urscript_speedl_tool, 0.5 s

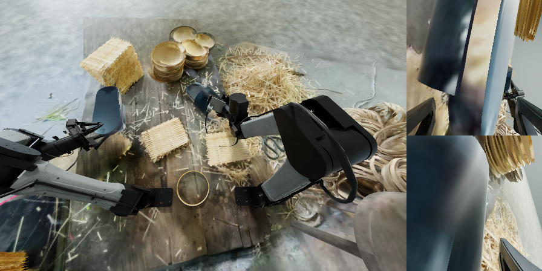R 93 493 392, -27 39 88, 34 -82 47, 44. L -451 492 214, 62 40 67, 27 -92 29, 79. Camera 631, 1 93 36, 100 -1 0

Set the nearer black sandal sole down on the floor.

speedl(in_tool([-0.002, 0.001, 0.001, -0.01, -0.01, 0.01]), a=5) # right
rq_move(255) # right
speedl(in_tool([0.000, -0.001, 0.000, 0.00, 0.00, -0.01]), a=5) # left
rq_move(218) # left
